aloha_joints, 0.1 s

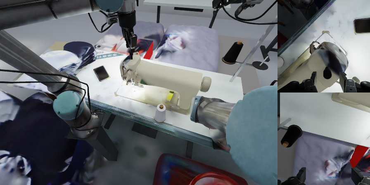R joints 76 -127 112 -103 -83 -12, 369 -286 430, 49 1 -87, -1 100 0, 88. L joints 32 -108 109 -91 -90 2, 303 130 302, -1 0 -100, 86 51 0, 48. Camera -269 11 664, 62 10 -78, 10 -99 -5
[0.555, -1.880, 1.899, -1.588, -1.575, 0.027, 0.55, 1.335, -2.208, 1.950, -1.806, -1.445, -0.217, 1.00]

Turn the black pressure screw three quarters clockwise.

[0.554, -1.876, 1.967, -1.660, -1.575, 0.027, 0.38, 1.335, -2.208, 1.950, -1.806, -1.445, -0.217, 1.00]
